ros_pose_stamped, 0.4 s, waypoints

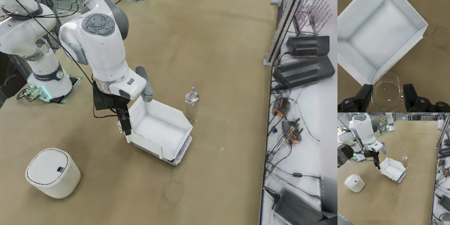R 501 -214 208, 0 -1 -100, 60 -80 1, 51. Camera 779 -587 836, -20 58 -79, 95 31 -1
pose: {position: {x: 0.5013, y: -0.2141, z: 0.2080}, orientation: {x: 0.949, y: 0.314, z: 0.001, w: 0.004}}
gripper: {position: 0.0509}

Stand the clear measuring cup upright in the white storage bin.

pose: {position: {x: 0.6072, y: -0.1440, z: 0.1964}, orientation: {x: 0.924, y: 0.382, z: -0.002, w: 0.001}}
gripper: {position: 0.0105}
